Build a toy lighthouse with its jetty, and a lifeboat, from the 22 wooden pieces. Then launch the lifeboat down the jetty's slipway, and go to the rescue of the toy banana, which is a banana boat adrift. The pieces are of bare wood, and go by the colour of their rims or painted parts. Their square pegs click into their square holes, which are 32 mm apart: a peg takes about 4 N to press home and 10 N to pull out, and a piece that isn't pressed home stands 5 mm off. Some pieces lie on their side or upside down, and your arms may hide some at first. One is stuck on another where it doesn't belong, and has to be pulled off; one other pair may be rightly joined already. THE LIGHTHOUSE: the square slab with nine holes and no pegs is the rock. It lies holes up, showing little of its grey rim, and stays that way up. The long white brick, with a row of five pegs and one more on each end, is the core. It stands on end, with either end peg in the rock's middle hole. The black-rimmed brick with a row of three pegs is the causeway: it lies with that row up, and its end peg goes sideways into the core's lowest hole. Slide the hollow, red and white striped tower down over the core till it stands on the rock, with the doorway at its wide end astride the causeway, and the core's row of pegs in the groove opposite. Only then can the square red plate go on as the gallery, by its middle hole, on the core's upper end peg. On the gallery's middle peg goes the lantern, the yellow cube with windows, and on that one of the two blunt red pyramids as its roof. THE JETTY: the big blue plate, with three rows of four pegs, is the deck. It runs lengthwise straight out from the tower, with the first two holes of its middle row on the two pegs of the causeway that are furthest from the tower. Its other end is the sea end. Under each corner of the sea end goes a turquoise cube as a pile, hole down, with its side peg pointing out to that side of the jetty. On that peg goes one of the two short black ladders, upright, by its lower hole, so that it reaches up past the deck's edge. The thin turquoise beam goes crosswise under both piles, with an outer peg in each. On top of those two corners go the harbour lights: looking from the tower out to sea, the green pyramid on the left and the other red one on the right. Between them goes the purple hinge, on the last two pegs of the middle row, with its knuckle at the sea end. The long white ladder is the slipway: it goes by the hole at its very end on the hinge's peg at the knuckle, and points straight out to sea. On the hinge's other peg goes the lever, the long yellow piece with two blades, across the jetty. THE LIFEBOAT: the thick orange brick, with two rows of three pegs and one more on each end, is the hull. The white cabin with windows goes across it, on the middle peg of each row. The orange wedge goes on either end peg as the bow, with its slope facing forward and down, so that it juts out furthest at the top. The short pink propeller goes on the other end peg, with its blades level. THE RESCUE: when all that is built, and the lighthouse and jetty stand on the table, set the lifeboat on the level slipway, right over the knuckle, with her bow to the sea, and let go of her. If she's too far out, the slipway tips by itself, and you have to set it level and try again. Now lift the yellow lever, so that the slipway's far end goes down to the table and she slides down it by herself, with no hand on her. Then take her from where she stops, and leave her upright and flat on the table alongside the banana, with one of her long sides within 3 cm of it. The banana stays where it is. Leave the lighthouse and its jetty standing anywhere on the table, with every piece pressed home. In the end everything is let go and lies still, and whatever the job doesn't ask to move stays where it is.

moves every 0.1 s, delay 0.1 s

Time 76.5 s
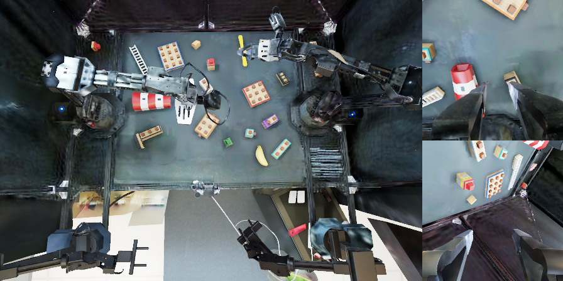C579 R529702379425556535434434464052 L471714321488599504496503400020

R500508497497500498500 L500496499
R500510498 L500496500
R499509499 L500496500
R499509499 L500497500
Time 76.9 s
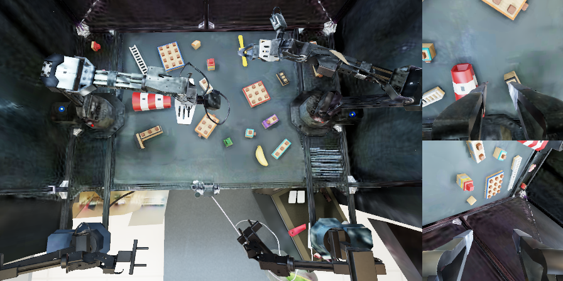C579 R529701379425556535434434464052 L471714321488599504496503400020

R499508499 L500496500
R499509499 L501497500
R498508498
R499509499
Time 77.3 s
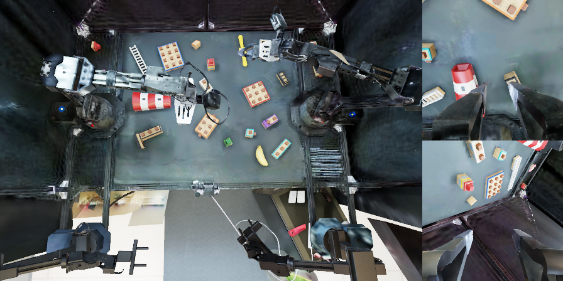C579 R529701379425557535434434464052 L471713321489599504496503400020

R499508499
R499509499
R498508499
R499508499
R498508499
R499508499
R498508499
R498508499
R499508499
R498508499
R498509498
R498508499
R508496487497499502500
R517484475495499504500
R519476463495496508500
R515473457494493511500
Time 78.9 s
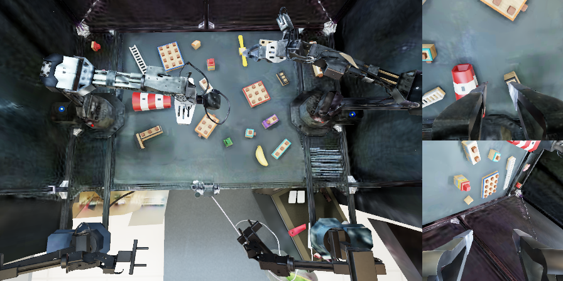C579 R534694372421552532439429464052 L471713321489599504496503400020

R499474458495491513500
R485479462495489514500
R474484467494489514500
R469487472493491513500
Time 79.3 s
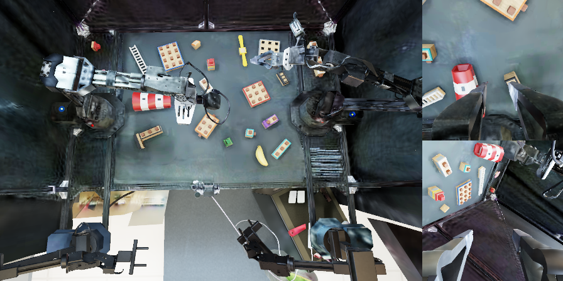C579 R532682358409536520459418461052 L471713321489599504496503400020

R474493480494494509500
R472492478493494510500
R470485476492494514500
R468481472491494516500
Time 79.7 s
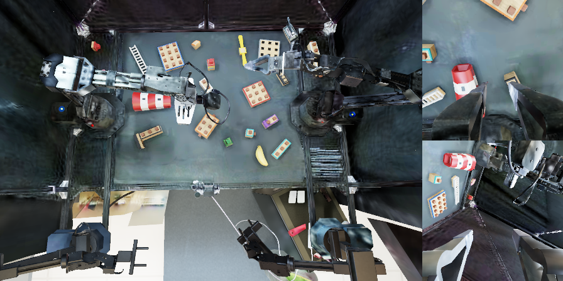C579 R524676350403522511476410464052 L471713321489599504496503400020

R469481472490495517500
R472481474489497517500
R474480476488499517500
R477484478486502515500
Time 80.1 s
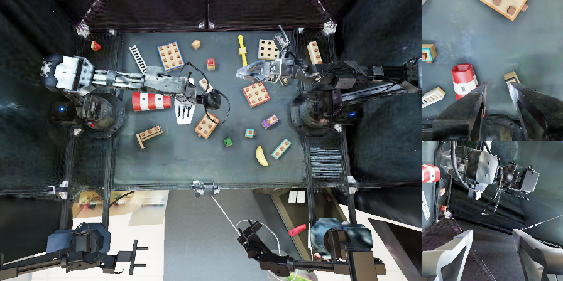C579 R515667340400501505498403475052 L471713321489599504496503400020

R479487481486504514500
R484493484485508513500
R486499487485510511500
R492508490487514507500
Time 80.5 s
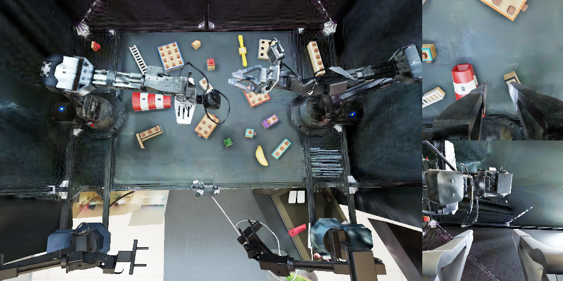C579 R511663334402485513514401492052 L471713321489599504496503400020

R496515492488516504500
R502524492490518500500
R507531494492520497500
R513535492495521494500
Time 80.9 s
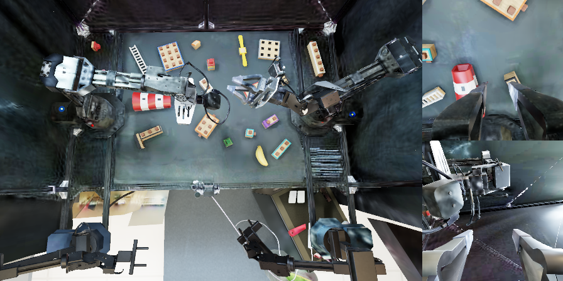C579 R512668332408485535517402502052 L471713321489599504496503400020

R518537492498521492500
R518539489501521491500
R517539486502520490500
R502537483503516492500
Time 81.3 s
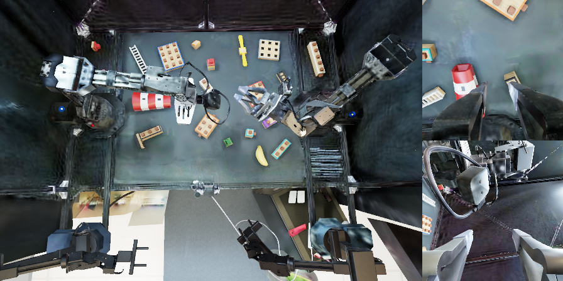C579 R520680329418493557510401501052 L471713321489599504496503400020

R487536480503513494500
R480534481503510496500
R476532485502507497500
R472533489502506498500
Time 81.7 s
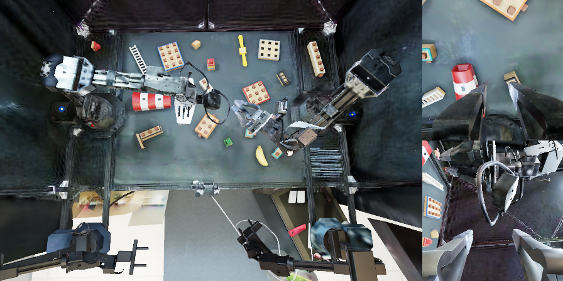C579 R515690323426494567506400498052 L471713321489599504496503400020

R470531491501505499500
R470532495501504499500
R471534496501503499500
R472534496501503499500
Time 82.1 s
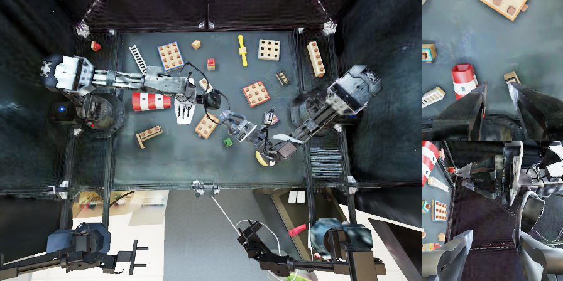C579 R506699319429494570505400497052 L471713321489599504496503400020

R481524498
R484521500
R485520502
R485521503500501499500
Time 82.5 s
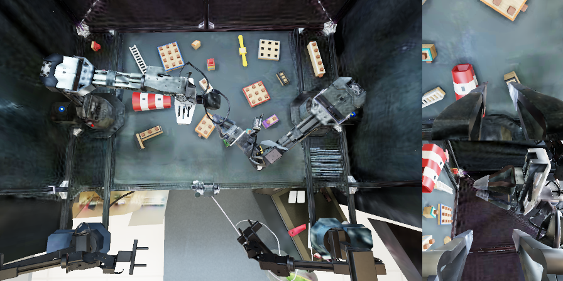C579 R500706318430494571506400497052 L471713321489599504496503400020

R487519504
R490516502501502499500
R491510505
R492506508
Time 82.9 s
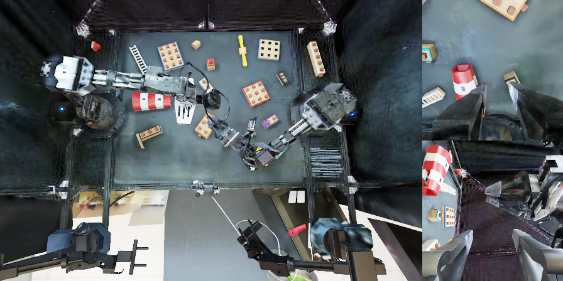C579 R496711318431494572505400496052 L471713321489599504496503400020

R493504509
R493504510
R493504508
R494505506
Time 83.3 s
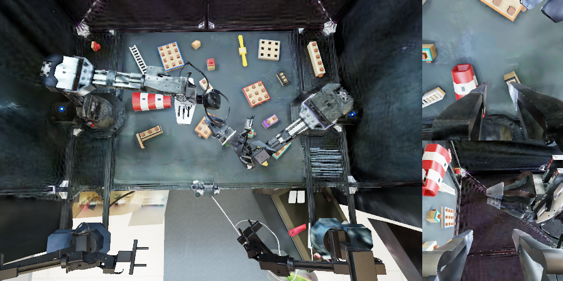C579 R494711321431493572505400496052 L471713321489599504496503400020

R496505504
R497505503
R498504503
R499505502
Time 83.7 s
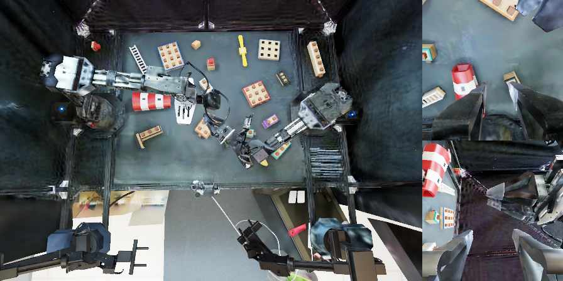C579 R493711321431494572505400496052 L471713321489599504496503400020

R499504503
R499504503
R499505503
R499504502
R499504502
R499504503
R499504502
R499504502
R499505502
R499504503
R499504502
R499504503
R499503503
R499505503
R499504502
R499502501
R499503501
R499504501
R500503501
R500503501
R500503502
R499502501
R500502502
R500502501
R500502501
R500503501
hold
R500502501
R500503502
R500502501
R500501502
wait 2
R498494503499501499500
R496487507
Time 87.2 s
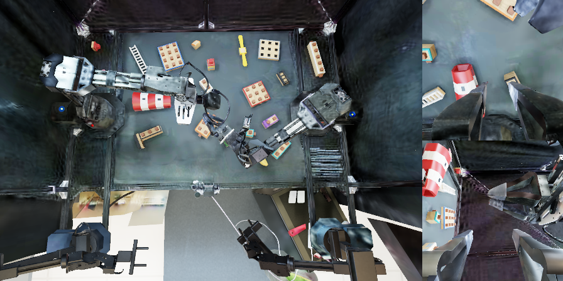C579 R493711322431494572504400496052 L471713321489599504496503400020

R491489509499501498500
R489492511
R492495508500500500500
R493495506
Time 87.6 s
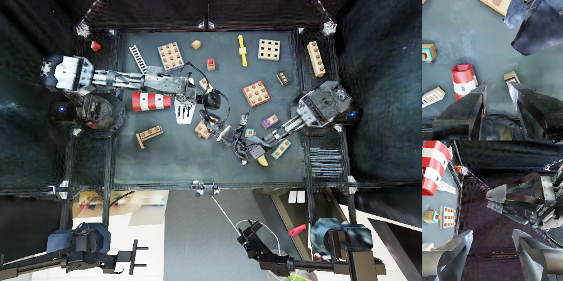C579 R490710325432496573502400497052 L471713321489599504496503400020

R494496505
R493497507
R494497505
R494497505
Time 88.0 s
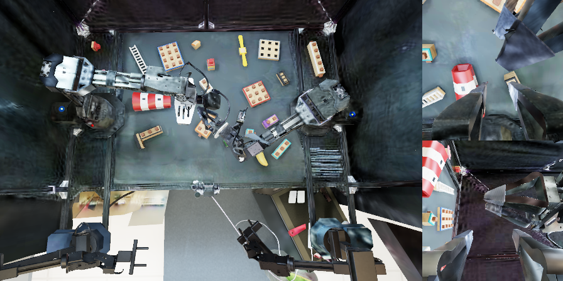C579 R488709328432495573503400496052 L471713321489599504496503400020

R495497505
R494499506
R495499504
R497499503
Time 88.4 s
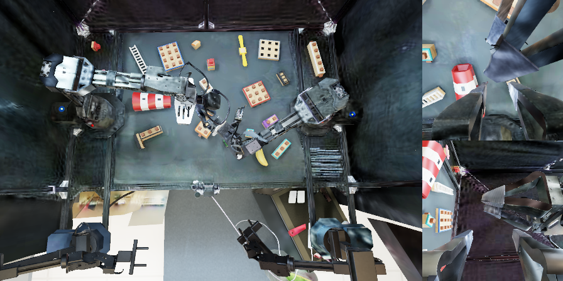C579 R486709329432495573503400497052 L471713321489599504496503400020

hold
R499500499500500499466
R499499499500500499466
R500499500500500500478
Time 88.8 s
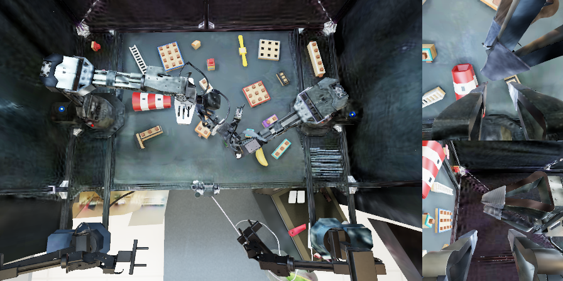C579 R485709330432496573503400497023 L471713321489599504496503400020

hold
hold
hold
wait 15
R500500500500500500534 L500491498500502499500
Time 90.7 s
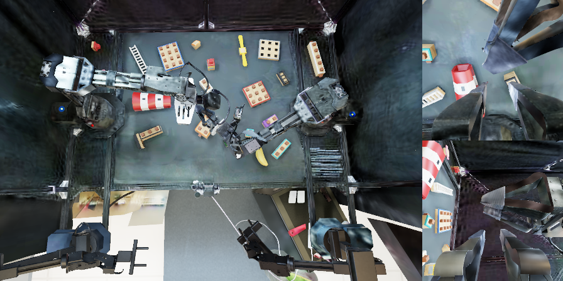C579 R485709329432495573503400496019 L471713321489599504496503400020

R500499500500500500534 L499481498500505499500
R509499491500500500522 L496485496500513499500
R518498481499500501500 L492496493499519500500
R525499471 L492504493499519500500
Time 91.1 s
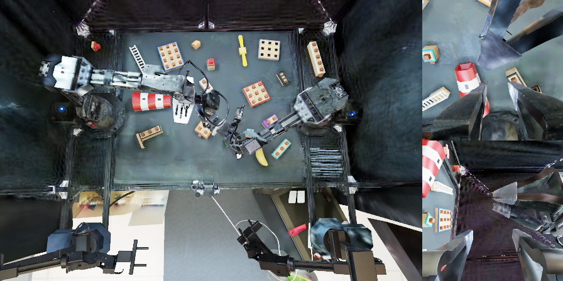C579 R488709328432495573502400496052 L470709320490599504483503401020

R529497466 L491507493499517501500
R528498470 L492507495499514501500
R530490476499499500500 L491507496500514501500
R532483482 L491508497500515501500
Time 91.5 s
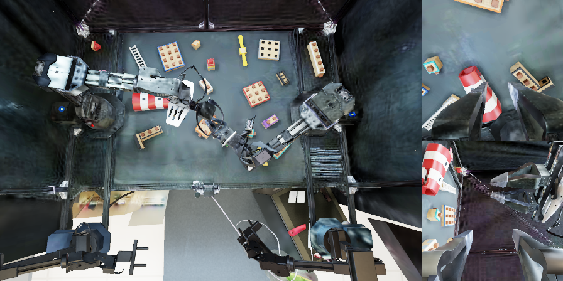C579 R497709317431495572503400496052 L467711320491599505465501406020

R531479486500499500500 L491508496500515501500
R531476492 L492508495499514501500
R531473498500498499500 L492509496499514501500
R530472501 L492508496500514501500
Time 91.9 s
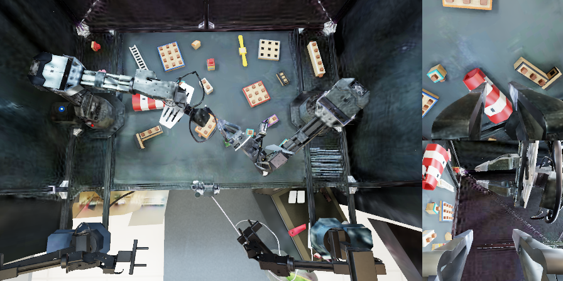C579 R508701314430495571503400496052 L464712320491599506448500414020

R530474504500497499500 L491508495500515501500
R530474508500497499500 L491509496500515501500
R529474511500497499500 L491509497500514501500
R526474514500496500500 L491509496500515501500
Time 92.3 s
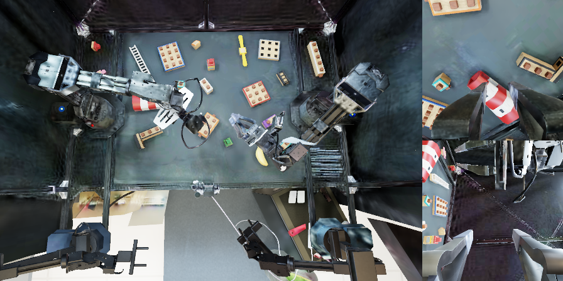C579 R518691317428495569504400497052 L461714319492599507434500425020

R524474517500494500500 L490510496500515502500
R521476517499493501500 L490510496500515502500
R507474518499489503500 L489511496499516502534
R494472517499485506500 L488513495500518502534
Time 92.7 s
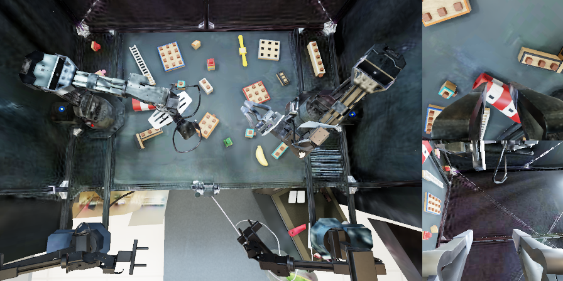C579 R525681323422495563507400500052 L458716320493599508421499439032

R490481513500489504500 L490510497500513501521
R483480511500488505500 L490511495500515501500
R476478506501484506500 L488512496500518502500
R481484505501488505500 L491511497500513502500
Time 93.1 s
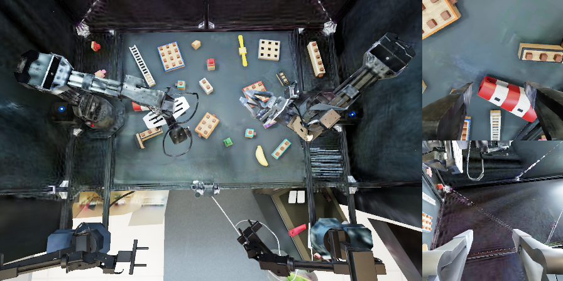C579 R520672327413489549515401504052 L456719320495600508410499456053

R482483504504488504500 L490511496500514502500
R480478501506484504500 L488512496499517502500
R480477506509482502500 L485514496500521501500
R483479507511482500500 L485515495500521501500
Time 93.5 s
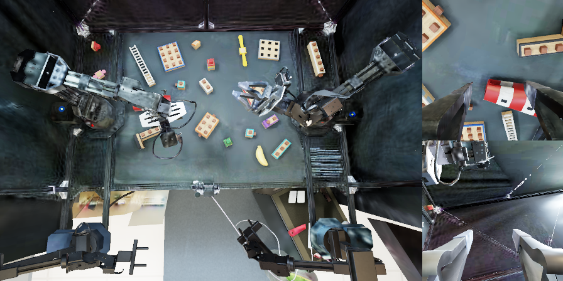C579 R514663329407481532521402502052 L453721320496600508403498475053

R490487506514483496500 L484516495500521502500
R494493506515485493500 L485516496500521502500
R499504509516488489500 L483517497500521503500
R502510512516491487500 L484516496500522502500
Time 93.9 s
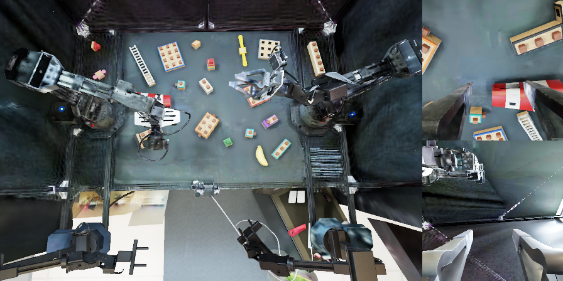C579 R512658332402481511517402490052 L449725320499600509400498501053

R505519515516494485500 L482518496500522503500
R507523518515496483500 L483517495500522502500
R511528522513499481500 L483517496500521502500
R513531524512500480500 L482517496500521502500
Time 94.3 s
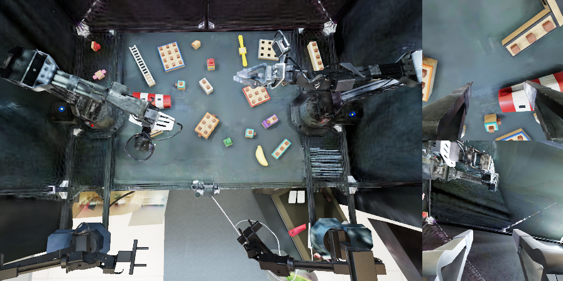C579 R516664338400497503502404472052 L446728320501600508404499528053

R515531526510503480500 L482518498500521503500
R516533527509504480500 L481518498500521503500
R511523520506504486500 L486514499500514503500
R512524520506504486500 L486514499500513503500
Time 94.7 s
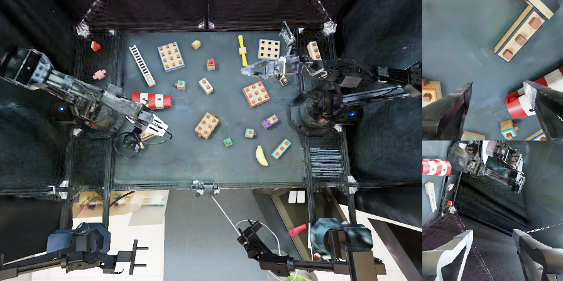C579 R523672347402516508482410461052 L443732319503600507414499550053

R516525524506505485500 L485515499501515503500
R513523522504505487500 L486515499501513503500
R515523523503507487500 L485515499501514503500
R518525524503507485500 L485516500501516502500
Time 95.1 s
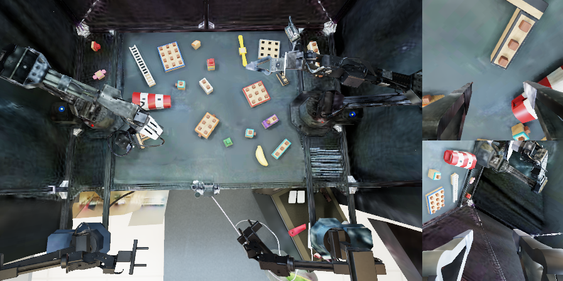C579 R529679353405529514468416456052 L441734319504600506423499564053

R515522522503507487500 L486514500501513503500
R513524525502508486500 L485516500501514503500
R512527528502508484500 L483517500501516503500
R509524526501507486500 L485515500501513503500
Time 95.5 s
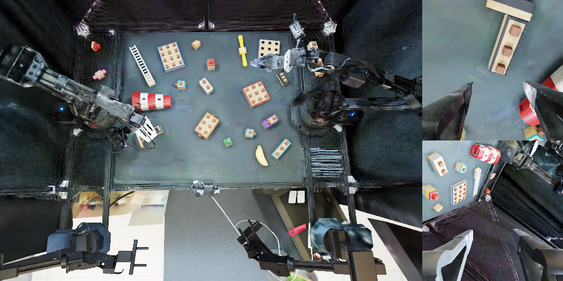C579 R535686361412542524452424456052 L438737319506600505436499577053

R499524528501506488500 L485515501501512503500
R490524528502504489500 L484516501501514504500
R487525531502505490500 L484516501501514504500
R482522530502504492500 L484523502501512504500
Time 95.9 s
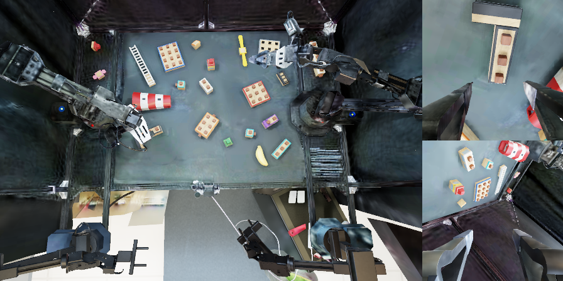C579 R535696370421553531439434457052 L436740319506600504450500587053

R478523528501503494500 L485530501502511505500
R476523527501502495500 L486533501502510504500
R476525527501502496500 L488525502502506505500
R477526526500502496500 L492516503502503504500
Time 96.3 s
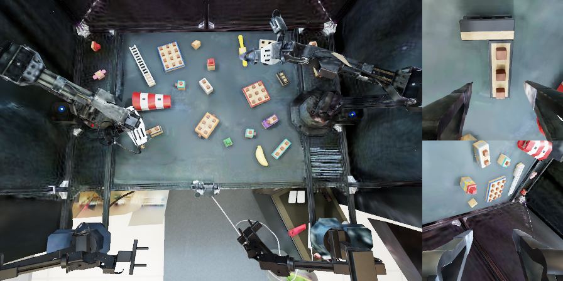C579 R529705378426559534432440458052 L434747318507600503460500592053

R479525524500502497500 L493511503502501504500
R485515518 L493510503502501505500
R487512515500501499500 L494510503502500505500
R489511515500501499500 L493510503502500505500
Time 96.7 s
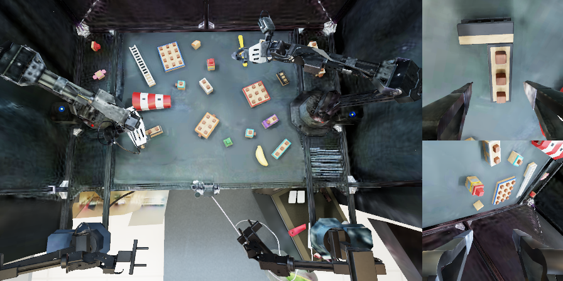C579 R524713384429562534430443458052 L434747318507600503461499592053

R489511514500501499500 L493509502501500504500
R489508513 L494509502501500504500
R491507512500502500500 L493509503502500505500
R492505511 L493509503502500505500
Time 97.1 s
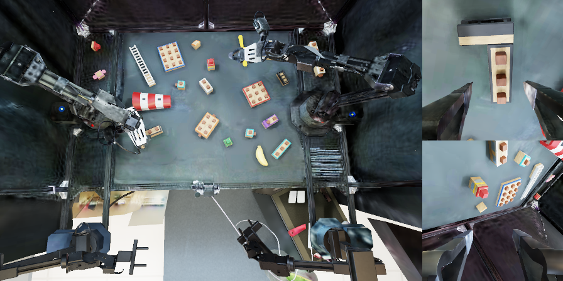C579 R522718387431563535428445457052 L434747318507600503461500592053

R493504509500502500500 L493509503502500504500
R493503510 L493509503502500504500
R493503510 L493509503502500504500
R493502509500501500500 L494508502501500504500
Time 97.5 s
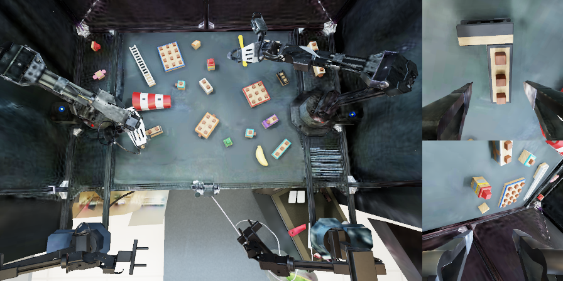C579 R521720388432564535427446458052 L434747318507600503461499592053

R494500508 L494508503501500504500
R495498507 L493508502501500504500
R495497505 L494508503502500504500
R496498505 L493509503502500504500
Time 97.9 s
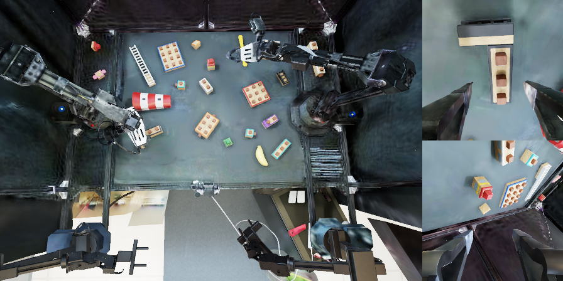C579 R521721389432564536427447457052 L434747318506600503461500592053

R495496505 L493508503502500504500
R496497505 L493509503502500505500
R496498505 L493508503501499504500
R496498505 L494508503502500504500
R496498504 L494508503502500504500
R496496504 L494507502501500504500
R496496505 L494508502501500504500
R496498504 L494508502502500504500
R496497505 L493508503502500504500
R496497505499502502500 L493509503502500504500
R496497505 L494508503502500504500
R496498504 L493509503502500505500
R496497505 L494508503501500504500
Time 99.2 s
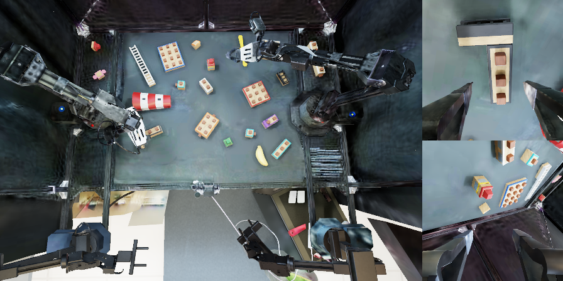C579 R521721389432564536427447457052 L434747318506600503461499592053

R496496504 L495507503502500504500
R497497505 L494509503502500504500
R497499504 L494508502501499504500
R496498504 L494508502502499504500
R496497504 L493520505502499505500
R496497505 L492529508503498506500
R496498504 L492532509503498506500
R496498504 L492527509503498506500
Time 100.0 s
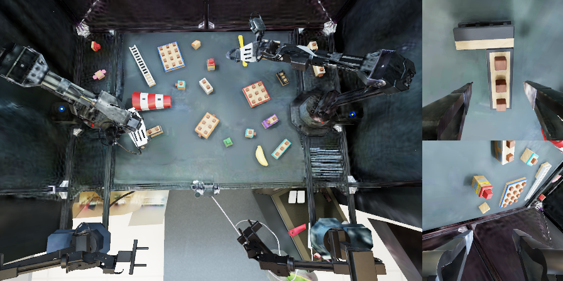C579 R521721389432564536427447457052 L433752318505600504461498592053

R497499504 L492524507502498505500
R496498504 L493522505502499504500
R497498504 L492521506502499504500
R497498504 L491520506502499505500
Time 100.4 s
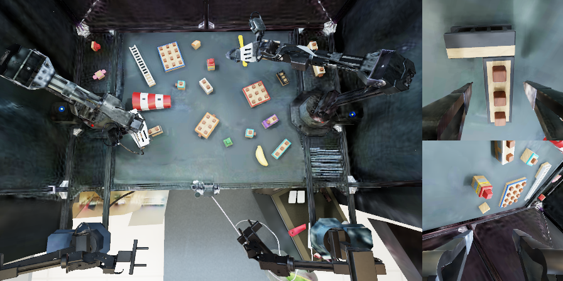C579 R521721389432564536427447457052 L434757319505600504461498592053

R496497505 L490517506502500505500
R496498504 L492516506502499505500
R497499504 L492517506502499504500
R497499504 L491518505502499505500
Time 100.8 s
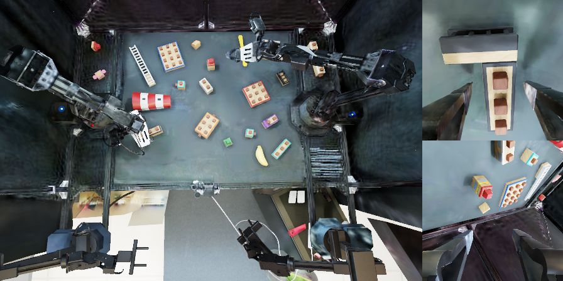C579 R521721389432564536427447457052 L434760319505600504461498592053

R497499504 L492515505502499504500
R496497504 L491512505502500505500
R497498504 L490510506502500505500
R496498504 L491510505502499505466
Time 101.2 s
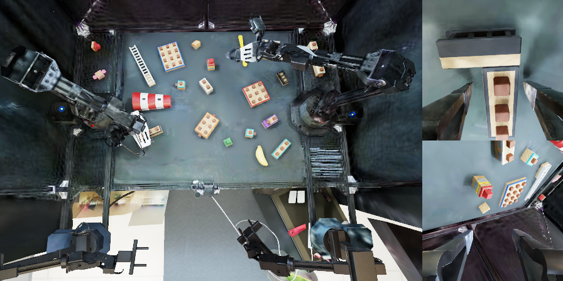C579 R521721389432564536427447457052 L434761319505600504461498592053

R497499504 L490510505502499505466
R496498504 L491509506502499505479
R496498504 L491509506502499504490
R496497504 L491509506502499504490
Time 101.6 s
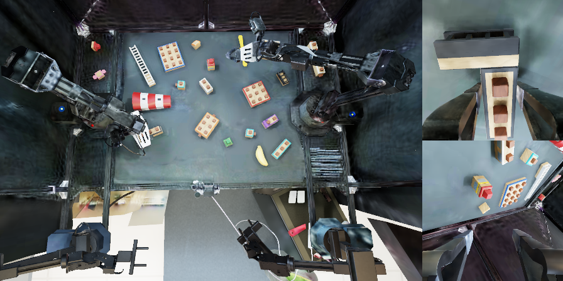C579 R521721389432564536427447457052 L434762319505600504461498592031

R497499504 L491509505502499504490
R496498504 L491508504502499504490
R496498504 L491509505502499505490
R496498504 L491509505502499505490
R497499504 L491509505502499504490
R497498505 L491508505502499504490
R496498504 L491509506502499504490
R497498505 L491508505502499504490
R497499505 L491509505502499505490
R496499504 L491509505502500504490
R496498504 L490509505502499505490
R497497505 L491508505502500504490
R496498504 L491509505502499504490
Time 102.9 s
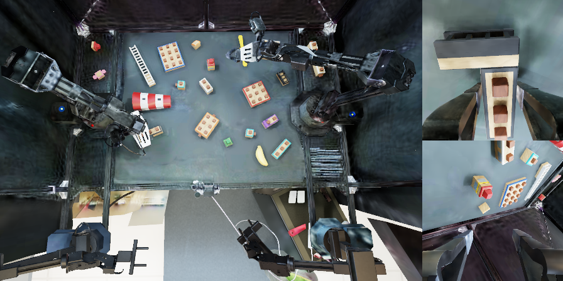C579 R521721389432564536427447457052 L434762319505600504461498592031

R497499504 L490509505502499504490
R497497505 L491509506502499504490
R496498504 L491509506502499505490
R497497505 L492508504501499504490
R497499505 L490509505502499505490
R497499505 L491509505502499504490
R505480491498501503500 L494495504501500503490
R513461479498500506500 L496481504
R517456473499499507500 L501477503501494502490
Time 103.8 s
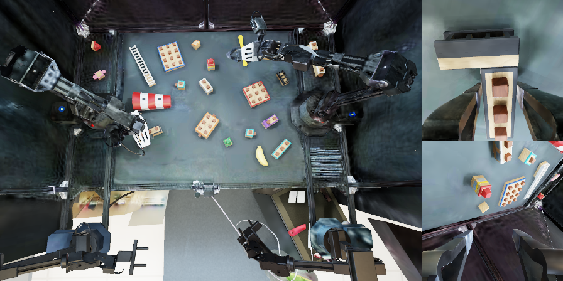C579 R523715387430562536429444458052 L433759319505600505461498592031

R519464473498499506500 L507479502501488502490
R517472476498499505500 L509485502501485502490
R518475476497499505500 L509491503501484503490
R519476475497498505500 L510494503501484503490
